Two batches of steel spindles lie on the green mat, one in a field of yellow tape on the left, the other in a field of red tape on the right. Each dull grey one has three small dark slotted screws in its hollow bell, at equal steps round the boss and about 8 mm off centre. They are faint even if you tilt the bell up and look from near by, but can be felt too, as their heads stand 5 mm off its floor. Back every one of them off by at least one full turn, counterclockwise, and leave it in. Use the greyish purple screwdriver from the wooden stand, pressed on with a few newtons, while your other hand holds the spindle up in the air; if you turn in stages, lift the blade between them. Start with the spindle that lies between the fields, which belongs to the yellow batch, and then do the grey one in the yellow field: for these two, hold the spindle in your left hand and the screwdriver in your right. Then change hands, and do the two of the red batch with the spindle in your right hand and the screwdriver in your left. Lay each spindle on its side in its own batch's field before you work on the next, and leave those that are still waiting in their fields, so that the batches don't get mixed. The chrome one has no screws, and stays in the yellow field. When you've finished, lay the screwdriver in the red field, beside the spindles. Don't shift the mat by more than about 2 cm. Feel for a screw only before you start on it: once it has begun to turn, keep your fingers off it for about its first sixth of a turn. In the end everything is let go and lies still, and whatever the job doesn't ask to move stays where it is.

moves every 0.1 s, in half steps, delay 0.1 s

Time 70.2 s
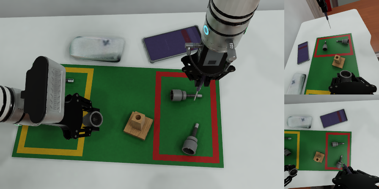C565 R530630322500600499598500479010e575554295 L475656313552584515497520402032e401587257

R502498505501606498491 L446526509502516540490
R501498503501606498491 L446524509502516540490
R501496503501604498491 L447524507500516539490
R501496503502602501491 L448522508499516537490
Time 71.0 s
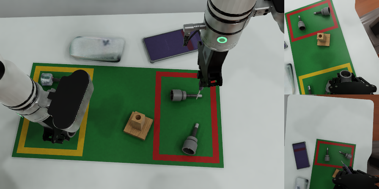C565 R531630323501600500501500400010e573554296 L460665311513599504469508405032e410578273

R498498499499544502491 L474510510499508517490
R498498499499538502491 L477512507500506515490
R498498499499534502491 L477510507501504513490
R496496498500560500491 L477510507501504513490
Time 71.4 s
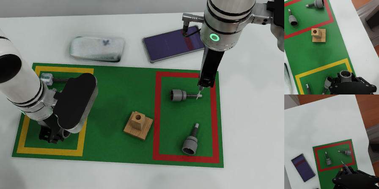C565 R531630323501600500471500404010e573554296 L458666311504600501464503407032e414576276

R498496499500586500491 L476510509500506515490
R496496498499562502491 L481508509501504512490
R497498501499522502491 L487504510502502505490
L488504508
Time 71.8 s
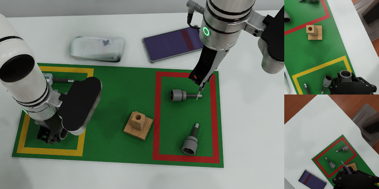C565 R531630323501600500434500425010e573554296 L456667311499600500461500408032e417576278

L490502509
L490502509
L490502509
L490502507
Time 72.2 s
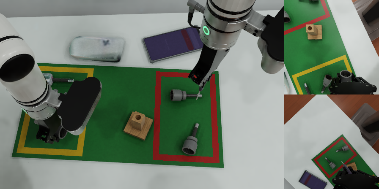C565 R531630323500600500434500425010e573554296 L455667311498600501461500408032e417576278

L494502504
L497502503
hold
hold
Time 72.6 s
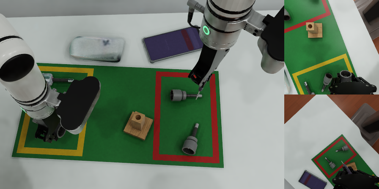C565 R531630323500600500434500425010e573554296 L454667312497600501461500408032e417577277

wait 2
R500498500500546500491 L500516500
R500498500500594500491 L500532500
R500500500500606500491 L500554496
R500500500500606500491 L502566496
R503502499500606500491 L502560495
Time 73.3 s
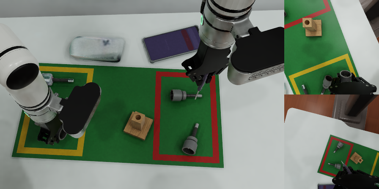C565 R530630323500600500400500490010e574554296 L453677312497600501461500408032e418580277

R503502499500606500491 L505546498
R503502499500606500491 L504528500
R500500500500604500491 L503516497
R502500501500604500491 L503506499500500500516
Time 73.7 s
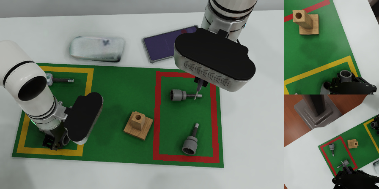C565 R530630323500600500424500565010e575554295 L454684312497600501461500408032e420584276

R504500502501606498491 L501502498500500500516
R504502502501606498491 L502486501500500500514
R504502502501604498491 L503470499
R506502505501598498491 L501446503
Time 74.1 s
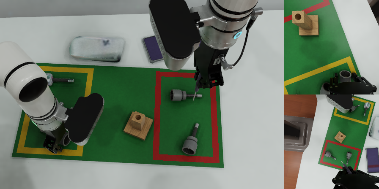C565 R529630322499600499495501600010e575554295 L454681311497600501461500408046e420583276

R508502506501592498491 L499430506502504501500
R508502506502566496491 L499442508
R508502506502572496491 L495458520501512503500
R506502505502596496491 L493464530503522503500
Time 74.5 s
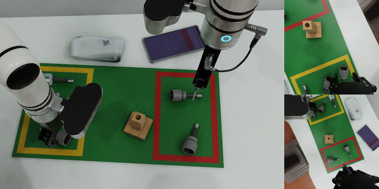C565 R529630322499600499554502584010e575554295 L454671313497600502456500410046e418577278

R506502505502600496491 L494472543505528504500
R508502506502588496491 L493484541502528505500
R506502505503562497491 L498490530503520503500
R506502505503552497491 L505492522502516501500
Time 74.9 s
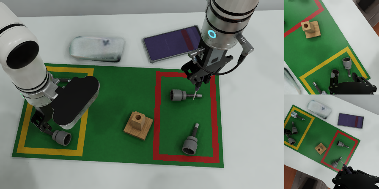C565 R530630322499600499593501536010e575553295 L453667320494600505441501419046e420574280

R506502505501550498491 L502494521501516503500
R508502506501544498491 L502494521501514503500
R507502503502538496491 L504494515502512501500
R507502503502534496491 L502496514502510501500
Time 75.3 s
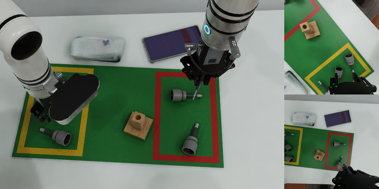C565 R530630323499600499600501502010e575553295 L453666324493600506433500426046e422573281

R505502504501518498491 L500496509502506501500
R505502504501546498491 L502496510500506500500
R505502504501584498491 L501496512500510500500
R505502502501562498491 L502496510502508501500
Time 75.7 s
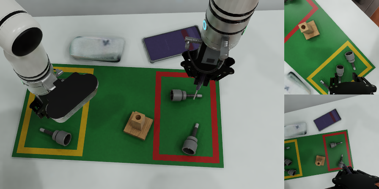C565 R530630323499600499593501464010e575553295 L452666326493599507428500430046e423572282

R505502502501520498491 L505498504
R504502502 L504498502
R504502502
R504502502
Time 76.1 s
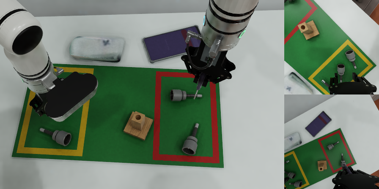C565 R530630323499600500590501456010e575553295 L452665327493599508427500431046e423572282

R504502502
R504502502
R504502502
R504500502
R504500502
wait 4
R500500500500548500491 L499520502
R500500500500594500491 L498542504
R500500500500590500491 L497554503498498499500
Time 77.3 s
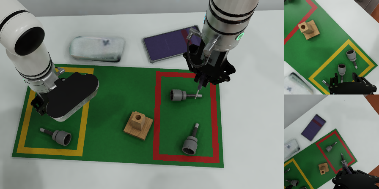C565 R531630323500600500568500427010e574553295 L452669328493599508427500432046e425574282

R498500499500568500491 L497552501
R498500499498554499491 L498544499
R496500498498544499491 L499536497
R495500498499546502491 L498530499
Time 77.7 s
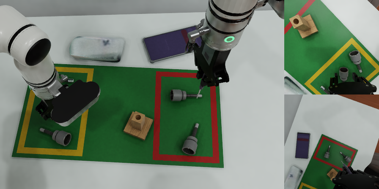C565 R531630324501600500531500405010e574553295 L452678328493599508427500431046e428578281

R495500496499546502491 L497524501
R497500497499542502491 L498520499
R495498496499538502491 L496518498
R495498496499536502491 L496518498
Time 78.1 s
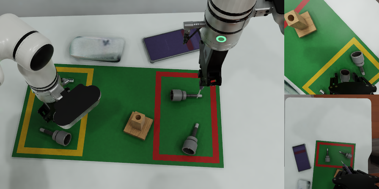C565 R531630324501600501498501400010e574553296 L452681328493599508427500431046e430580281

R495498496499520502491 L498512499
R495498496499552502491 L498510499
R495500496499594502491 L497512501
R493500497497558503491 L497510501500498500460
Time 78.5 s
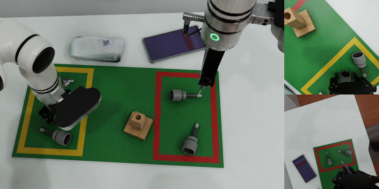C565 R532630324501600501455502410010e573554296 L451684328493599507428500431046e431581281

R492500494497512503491 L499504497500498500460
R492498494 L498500499500500500466
R492498492 L498500499500500500472
R492498492 L496500500500498500472
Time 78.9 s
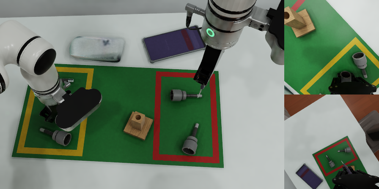C565 R532630324501600501451501413010e573554296 L452684328493599507428500431030e431582280

R492498492 L496500500500498500472
R495498496
R496500498
hold
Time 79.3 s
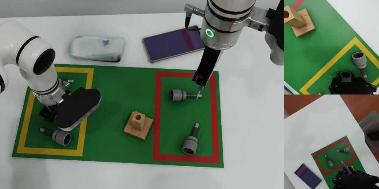C565 R531630323500600500451500413010e573554296 L451684328493599507428500431030e430581281

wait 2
R500500500500546500491 L503482499
R500500500500592500491 L503466497
R498500499500590500491 L503444499
R500500500500574500491 L503430499
R499500502500570500491 L504422500
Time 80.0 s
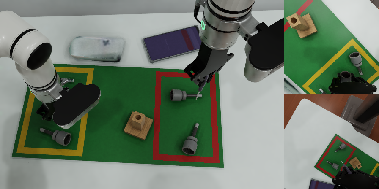C565 R531630323501600500409500459010e573554296 L452675327493600507429500430030e427577281

R499500502502540501491 L500450500
R500500500502556501491 L509452500502498495490
R502500501500594500491 L516440494501492487490
R503500503500606500491 L527450494503486477490
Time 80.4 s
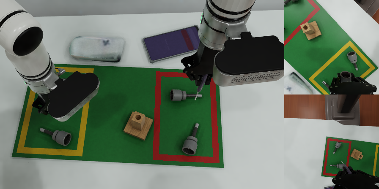C565 R530630323500600500401500510010e574554295 L455663326498600508430504429030e421573281

R501500503500606500491 L525472494503480473490
R502500501500606500491 L531486490501480468490
R504500502500606500491 L535486491501478468490
R504500502500606500491 L533486491499478467490
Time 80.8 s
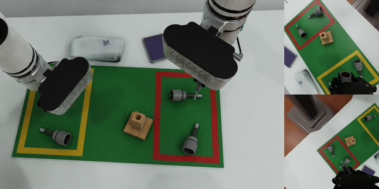C565 R530630323500600500439500579010e574553295 L462658325518598511444519419030e412573276

R504502502502606501491 L535486489499480467490
R504502502503604499491 L533486491498478466490
R505500502501604498491 L538486488496480465490
R506500505501560498491 L535486489493480466490
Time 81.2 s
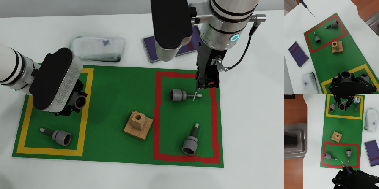C565 R530630322499600499515501599010e575553295 L470654324539591514463530412030e406578269

R506500507501514498491 L538486488493480466490
R506500505 L540486489492482464490
R505500504 L543486486490484463490
R498512505 L541488487488482464490
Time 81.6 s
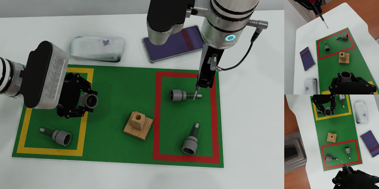C565 R530630323499600499521501598010e575554295 L477651322558580516482532407030e403584263

R490524507 L542486488488484464490
R477544512 L540486489487486466490
R470558513 L540486489487486466490
R476544509 L529490493491492476490
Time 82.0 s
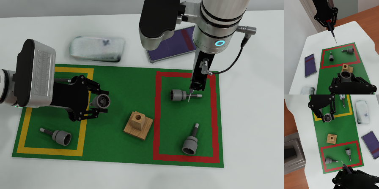C565 R526637324500600499521501598010e572557296 L484648320574565517499526404030e403590257

R483530508 L530490492489492475490e508520488
R487526510 L538482493488490468490
R492518508 L541482492485488465490
R498508505 L537484490484492467490
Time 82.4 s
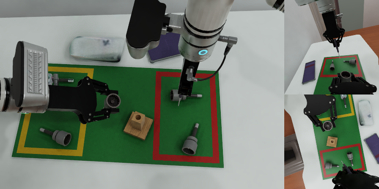C565 R522642324499600499521501598010e568560296 L490645320584551518511518402030e406595254

R504502506 L529488489488496477490
R504500506 L526490492491496481490
R504500506 L525488494491496481490
R504500506 L522492495490498483490
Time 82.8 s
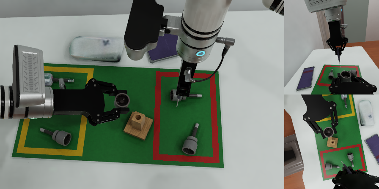C565 R522642324500600499521501598010e568560297 L495643318590539518516508402030e409600252

R505500504 L520490494493498486490
L518490495494500489490
L518490495495498487490
L519492497495498487490
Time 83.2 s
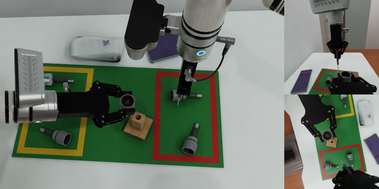C565 R523643325500600500521500598010e568560297 L497642318593533518518503402030e412602252

L515492496496500489490
L507496499
L506494501
L505496498
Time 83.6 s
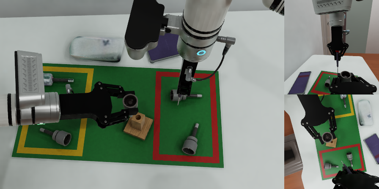C565 R523642325500600500521500598010e568560297 L498642317594529518519500402030e413603252

L505496498
L505496498
L504496500
hold
hold
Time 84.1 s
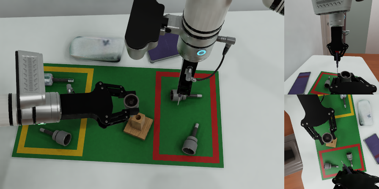C565 R523642325500600500521500598010e568560297 L499641317594529517518500402030e414603252

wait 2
R488476497
R477450492
R457416488
R449396482
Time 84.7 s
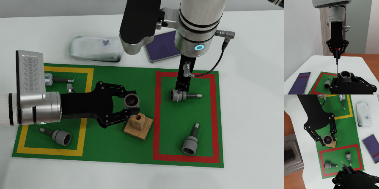C565 R520634324501600500522500598010e564555297 L499641317594529517518500402030e414603252

R442390483
R439394479
R434428475
R434464475
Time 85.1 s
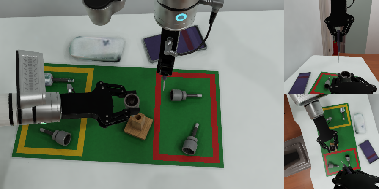C565 R510615322501600501522499597010e555545296 L499641317594529517518500402030e414603252

R443486475
R453490477
R463498479
R469504482
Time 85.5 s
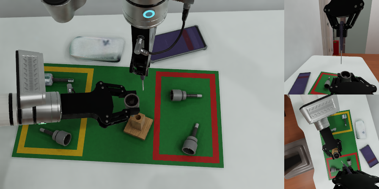C565 R501613319501600501522499598010e547543294 L499641317594529517518500402030e414603252

R472506483
R475506487
R479504488
R487508490
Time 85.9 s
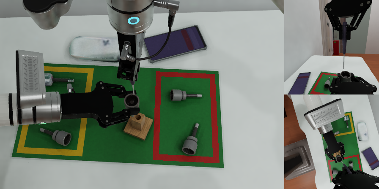C565 R498614318501600501521499598010e544543294 L499641317594529517518500402030e414603252

R492514492
R496516494
R498510495
R497504497
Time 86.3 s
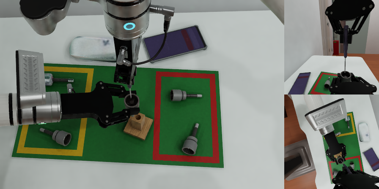C565 R497616317500600500521500598010e543544294 L499641317594529517518500402030e414603252

R497502497
R497502497
R497502497
R497502497
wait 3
R495506498
R493510497
R493510497
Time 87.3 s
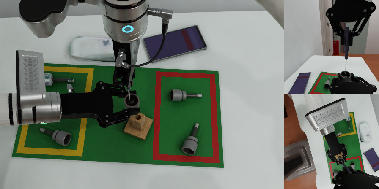C565 R496617317500600500521500598010e543545294 L499641317594529517518500402030e414603252

R496508498
R499510502
R501510503
R501510503
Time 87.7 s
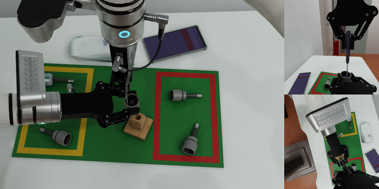C565 R495619316500600499521501598010e542546294 L499641317594529517518500402030e414603252

R501506503
R503502503
R503500503
R503500503
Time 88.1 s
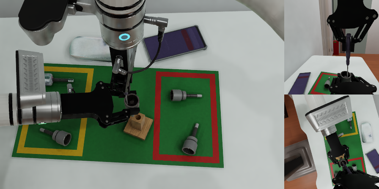C565 R495620316500600499521501598010e542546294 L499641317594529517518500402030e414603252

R503500503
R502500505
hold
hold
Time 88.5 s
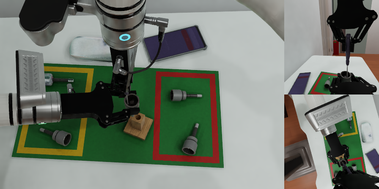C565 R495620316500600499521501598010e542546294 L499641317594529517518500402030e414603252

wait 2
R501498503
R500500504
hold
R500504500
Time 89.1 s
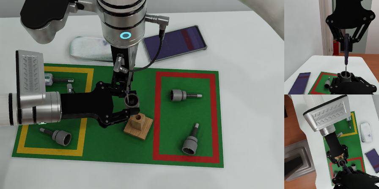C565 R496620317500600500521500598010e542546294 L499641317594529517518500402030e414603252

R499506497
R499506497
R500504500
R500504500
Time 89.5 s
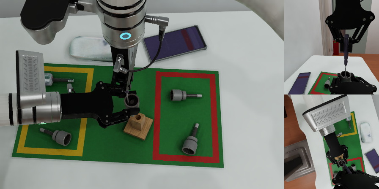C565 R495621317500600500521500598010e542546294 L499642317594529517518500402030e414603252

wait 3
R501504498
R501502498500452500491
R500502500500404500491
R500500500500392500491
R501500498500392500491
R501500498500392500491
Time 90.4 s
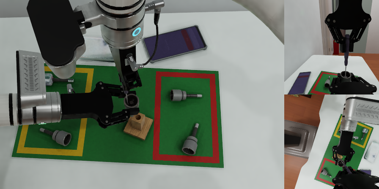C565 R495621317499600501446499584010e542547294 L499642317594529518518500402030e414603252

R501500498498392499491
R502500496498392499491
R502500496500392500491
R502500495499392497491
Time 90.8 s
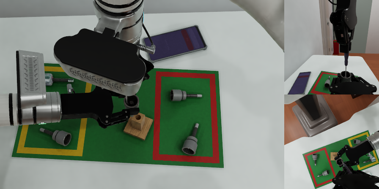C565 R495621318499600501401499517010e541547294 L499642317594529518518500402030e414603252

R502500495499390497491
R502500495499390497491
R504502495499392497491
R504502495499392497491
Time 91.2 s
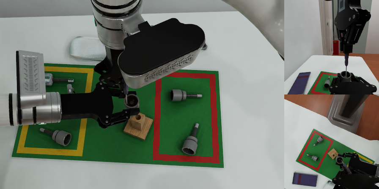C565 R494620317499600500421499438010e540547293 L499641317594529517518500402030e414603252

R505502498499392497491
R507502499501392498491
R507500499501392498491
R508500501501392498491
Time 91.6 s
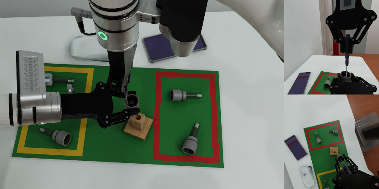C565 R494620317499600500493500400010e540547293 L499641317594529517518500402030e414603252

R508502501501394498491
R507502503501392498491
R507502503501392498491
R506500505503394499491
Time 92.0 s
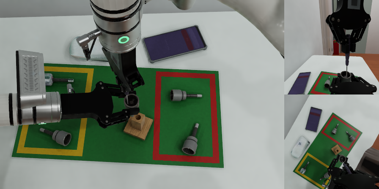C565 R494620316499600499569500428010e540547293 L499641317594529518518500402030e414603252

R505500504503392499491
R504500506503392499491
R504502506502392501491
R502502505502392501491
